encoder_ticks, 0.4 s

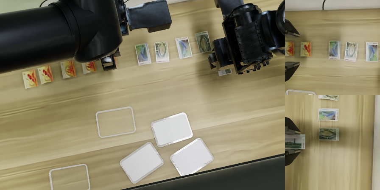R joints -49 -48 84 -95 -127 35 -59, 345 -192 51, 5 0 -100, 3 -100 0, 29. L joints -73 15 -108 -85 42 64 -29, 413 52 70, 0 0 -100, -100 -1 0, 48. Camera 158 25 897, 18 -4 -98, -20 -98 0
1495,1497,3007,966,607,2446,1375,29,1219,2216,821,1085,2526,2777,1722,48

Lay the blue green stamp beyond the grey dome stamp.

1452,1549,3009,1125,642,2514,1463,24,1219,2216,821,1085,2526,2777,1722,49
